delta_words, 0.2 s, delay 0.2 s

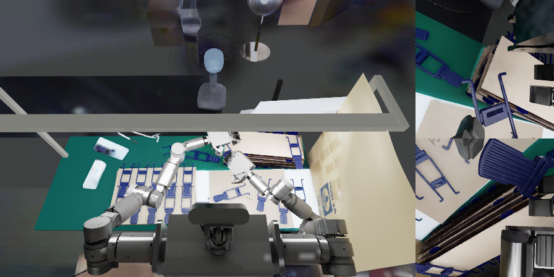R 158 1145 563, 32 92 24, 20 18 -96, 78, tips -58 -47 147, -86 -145 146, -52 -147 140, -6 -90 64. L 83 1116 681, 2 100 2, 68 -2 73, 76, tips -58 70 137, -73 154 129, -53 183 130, -11 105 33. Camera 1370, -1 84 55, 100 1 0

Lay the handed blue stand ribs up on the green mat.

R left 3 up 2 near 2 tipaway 0 close 1t500500500i500500500m500500500r500500500 L left 4 down 21 away 2 tipaway 0 open 3t500501500i500499500m500499500r500500500
